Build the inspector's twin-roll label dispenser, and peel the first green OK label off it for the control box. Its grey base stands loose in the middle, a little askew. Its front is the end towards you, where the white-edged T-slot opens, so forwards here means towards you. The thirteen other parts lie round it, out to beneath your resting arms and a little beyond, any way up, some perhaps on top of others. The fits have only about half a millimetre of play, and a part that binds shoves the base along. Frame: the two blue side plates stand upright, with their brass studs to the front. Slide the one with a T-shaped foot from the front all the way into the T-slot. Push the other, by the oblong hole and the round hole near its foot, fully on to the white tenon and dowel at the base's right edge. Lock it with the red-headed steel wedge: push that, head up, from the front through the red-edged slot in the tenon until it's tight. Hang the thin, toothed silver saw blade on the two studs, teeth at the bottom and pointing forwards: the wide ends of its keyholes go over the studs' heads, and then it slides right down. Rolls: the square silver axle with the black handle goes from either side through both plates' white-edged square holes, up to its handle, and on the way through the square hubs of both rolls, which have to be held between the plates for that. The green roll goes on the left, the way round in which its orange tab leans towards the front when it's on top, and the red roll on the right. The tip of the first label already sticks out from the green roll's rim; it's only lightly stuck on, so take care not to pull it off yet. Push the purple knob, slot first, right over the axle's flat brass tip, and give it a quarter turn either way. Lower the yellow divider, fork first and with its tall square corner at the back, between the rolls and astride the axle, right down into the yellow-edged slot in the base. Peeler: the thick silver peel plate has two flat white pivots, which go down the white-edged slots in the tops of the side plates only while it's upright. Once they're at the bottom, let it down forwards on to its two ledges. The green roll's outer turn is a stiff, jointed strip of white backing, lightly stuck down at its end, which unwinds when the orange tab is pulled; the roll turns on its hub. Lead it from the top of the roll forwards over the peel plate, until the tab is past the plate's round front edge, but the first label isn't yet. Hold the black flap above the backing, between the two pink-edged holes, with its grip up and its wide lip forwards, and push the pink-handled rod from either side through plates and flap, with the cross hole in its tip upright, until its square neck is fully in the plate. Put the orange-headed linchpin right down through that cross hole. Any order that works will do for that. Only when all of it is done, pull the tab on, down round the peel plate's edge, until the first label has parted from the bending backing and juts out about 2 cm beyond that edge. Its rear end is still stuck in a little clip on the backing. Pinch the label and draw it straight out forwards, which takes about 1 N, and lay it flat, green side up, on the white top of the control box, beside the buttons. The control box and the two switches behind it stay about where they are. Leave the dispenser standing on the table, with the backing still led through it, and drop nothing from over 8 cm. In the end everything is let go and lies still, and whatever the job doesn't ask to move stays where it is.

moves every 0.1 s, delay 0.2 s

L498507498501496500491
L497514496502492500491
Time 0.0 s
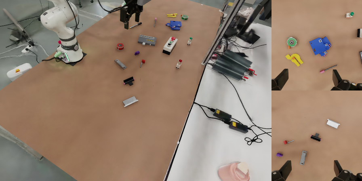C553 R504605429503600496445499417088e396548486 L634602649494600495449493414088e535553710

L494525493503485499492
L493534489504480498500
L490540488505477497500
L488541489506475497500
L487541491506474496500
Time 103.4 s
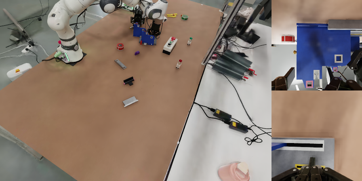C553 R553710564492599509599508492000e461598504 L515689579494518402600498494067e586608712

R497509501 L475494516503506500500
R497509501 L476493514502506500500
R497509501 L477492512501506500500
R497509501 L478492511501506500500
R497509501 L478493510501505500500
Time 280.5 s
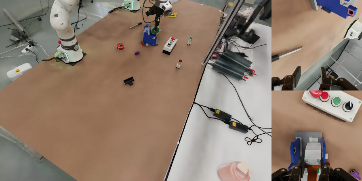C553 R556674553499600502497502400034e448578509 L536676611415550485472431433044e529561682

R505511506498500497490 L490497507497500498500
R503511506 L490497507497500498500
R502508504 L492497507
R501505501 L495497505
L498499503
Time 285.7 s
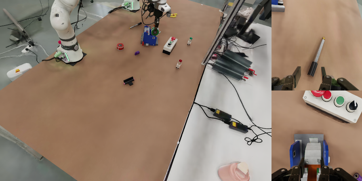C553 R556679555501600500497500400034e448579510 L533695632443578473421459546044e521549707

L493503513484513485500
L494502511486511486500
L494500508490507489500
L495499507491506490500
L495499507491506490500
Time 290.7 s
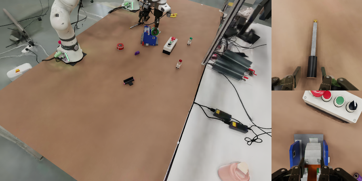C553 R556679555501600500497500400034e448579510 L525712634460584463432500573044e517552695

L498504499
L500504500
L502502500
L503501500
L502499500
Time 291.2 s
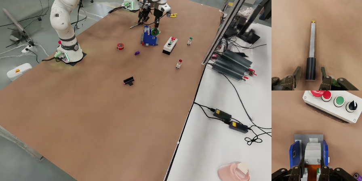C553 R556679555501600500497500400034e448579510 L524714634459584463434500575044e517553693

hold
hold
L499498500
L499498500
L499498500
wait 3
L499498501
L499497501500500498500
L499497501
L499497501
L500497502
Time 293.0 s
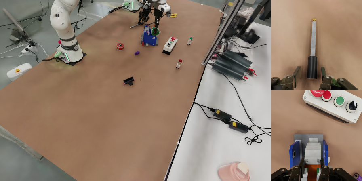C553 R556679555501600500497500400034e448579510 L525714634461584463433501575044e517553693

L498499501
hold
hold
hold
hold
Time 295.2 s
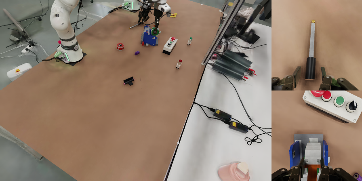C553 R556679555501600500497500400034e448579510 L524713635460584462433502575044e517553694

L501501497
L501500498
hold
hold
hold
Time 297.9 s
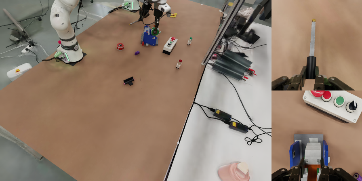C553 R556679555502600500497500400034e448579510 L523700632459583462434501575020e516549708

L504495508
L505495507
L504495505
L502494503
L500495502
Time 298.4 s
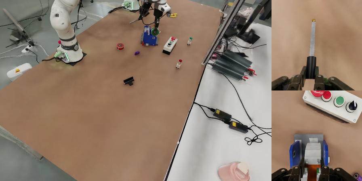C553 R556679555502600500497500400034e448579510 L524700634460584463434501575020e516548712

L500497501
hold
hold
L501502499
L501502499
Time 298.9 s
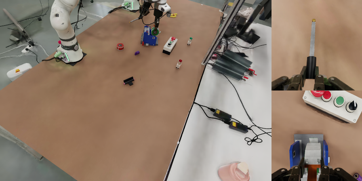C553 R556679555502600500497500400034e448579510 L524698634460583462433502575020e516547715

L501502499
L501502499
L501502499
L501502499
L501502499
L501502499
L506501496501496500490
L512499493502492500490
L522497488502485500490
L529494484502480500490
L535493481501476500490
L537491479500473501490
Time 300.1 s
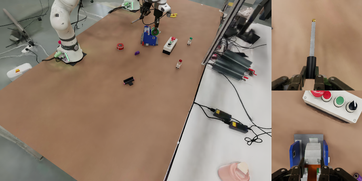C553 R556679555502600500497500400034e448579510 L529698633465585460426500567020e516547716

L537491478499473501490
L537492478499472502490
L537493478499473502490
L536495479498474503490
L534498481498477503490
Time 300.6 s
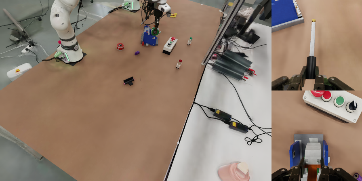C553 R556679555502600500497500400034e448579510 L543693626479584450408500539020e516547715

L532500483498478503490
L529503483499480503490
L526504482499483502490
L519506485500488501490
L513509485500492501490
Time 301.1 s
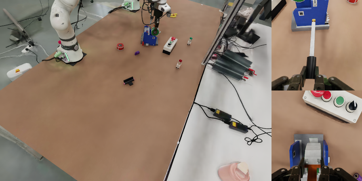C553 R556679555502600500497500400034e448579510 L554690621490581443401497514020e517548713

L508512485501494501490
L505513484501495500490
L503513484500496500490
L501512485
L498512485
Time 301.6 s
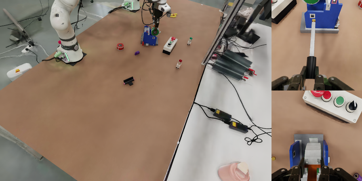C553 R556679555502600500497500400034e448579510 L558691618493581442400496506020e517549708

L497512485
L495512484
L495511485
L495510487
L495509490
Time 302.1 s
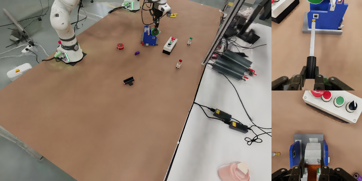C553 R556679555502600500497500400034e448579510 L558693615494581442400496505020e517550704

L495508491
L495507492
L496506493
L498505495
L499503497
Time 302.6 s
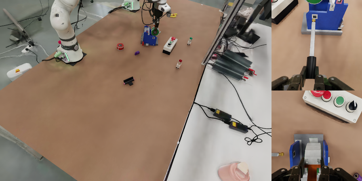C553 R556679555501600500497500400034e448579510 L557694613494581442400497505020e517550701

hold
hold
L500498501
L500497501
L500497501
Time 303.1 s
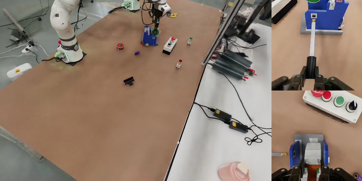C553 R556679555501600500497500400035e448579510 L557695612494581442400497505020e517551699

L500497501
L500497501
L500497501
L500497501
L500497501
L500498500
L500499498
L500500497
L500500496
L500501496499500500490
L500501496
L500502496
L500502497
L500502496
L500503495
L500503494
L499503494
L499504494
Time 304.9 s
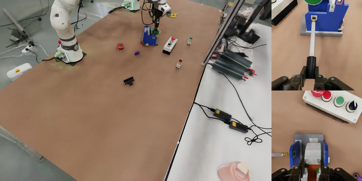C553 R556679555501600500497500400034e448579510 L557695611494581441400497505020e517551699

L499505494
L499505495
L499506496
L499506497
L498506497
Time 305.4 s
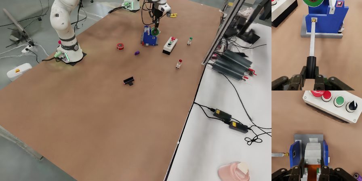C553 R556679555501600500497500400035e448579510 L557694610494580441400497505020e517551699

L498506497
L499506497
L500506498
L501506499
L501504499
L501502500
hold
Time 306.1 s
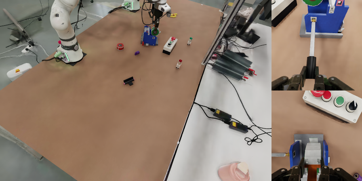C553 R556679555501600500497500400035e448579510 L557696609494581441400497505020e517552697

hold
L500498501
L500498501
L500498501
L500498501
L500498501
L499498501
L500498501
L500498502
L500497504
L500497505
L500497506
L500497506
L500497506
L500497504
L499497503
L499497501
L499497500
L499497500
L499497500
L499497500
L499497500
L499497500
L499497500
L499497501
L499497501
L499498502
L499500502
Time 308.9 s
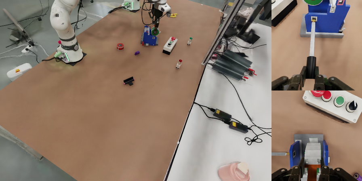C553 R556679555501600500497500400035e448579510 L557695609494581441400497505020e517552697

L499501503
L500501502
hold
hold
hold
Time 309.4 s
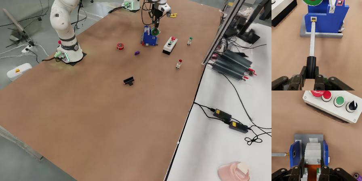C553 R556679555501600500497500400035e448579510 L557695609494581441400497506020e517552697

L500500499
hold
L500500498
L500500497
L500500496
L500500495
L500500495
L500500494
L501500493
L501500493
L501500492
L501501492
L501501492
L501501492
L501502492
L502502492
L502502492
L502502492
L502502492
L502502493
L501502493
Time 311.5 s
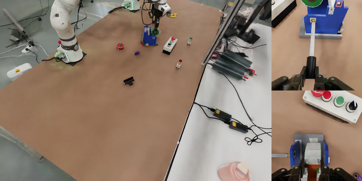C553 R556679555501600500497500400035e448579510 L557695609494581441400497505020e517552697

L501503494
L501503495
L500504496
L499504498
L499504500
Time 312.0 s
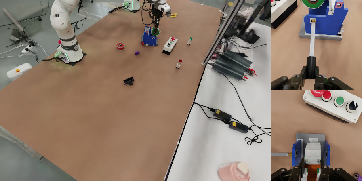C553 R556679555501600500497500400035e448579510 L557694607495581441400497505020e517552696

L498504501
L498503501
L498502501
L498501501
L498501501
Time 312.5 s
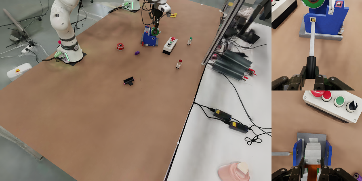C553 R556679555501600500497500400035e448579510 L557695607495581441400497505020e517552695

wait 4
L500499503
L501500505
L501500506
L501500508
L501500508
L502500507
L502499507
L503499507
L503499507
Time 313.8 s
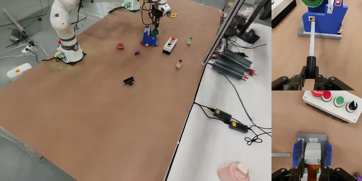C553 R556679555501600500497500400035e448579510 L557696607494581442400497505020e517552695

L504498506
L504497505
L503496503
L501496501
L499496500
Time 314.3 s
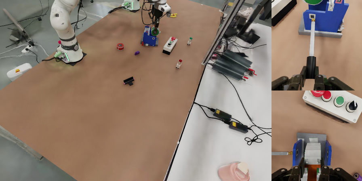C553 R556679555501600500497500400035e448579510 L558697608494581442400497505020e517552695

L498496500
L498496500
L498496500
L498497500
L499498500
hold
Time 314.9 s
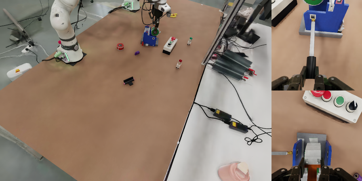C553 R556679555501600500497500400035e448579510 L558696608494581441400497505020e517552696

hold
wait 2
L502501500501501499490
L504501501501502499490
L506501501501503499490
L508501501501503499490
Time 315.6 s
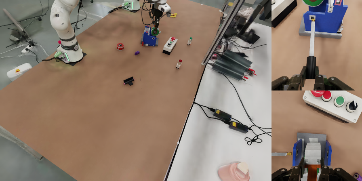C553 R556679555501600500497500400035e448579510 L557695609494581442400498507020e517552697

L509501501501503500490
L509501501
L508501500500502501490
L507501500
L506501500501501501490
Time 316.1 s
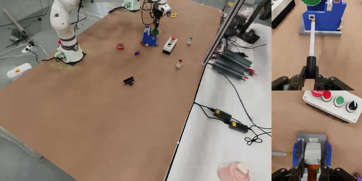C553 R556679555501600500497500400035e448579510 L560695609493581442401499511020e518552697

L505501500
L504501498
L503501495
L503501494
L503501492
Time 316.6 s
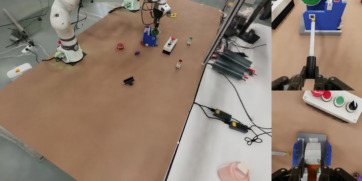C553 R556679555501600500497500400035e448579510 L560695609491581442401499514020e518552697

L503501491
L503501490
L503502491
L503503492
L502503493
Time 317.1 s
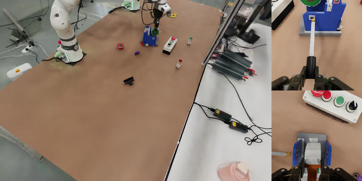C553 R556679555501600500497500400035e448579510 L560695609491581442401499514020e518552697

L502503493
L502503493
L502504494
L502505496
L501506498
L501507499
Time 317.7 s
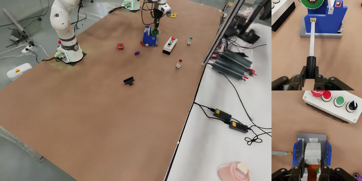C553 R556679555501600500497500400035e448579510 L561694607491581442401498512020e518552697

L501506500
L502504500
L501502500
hold
hold
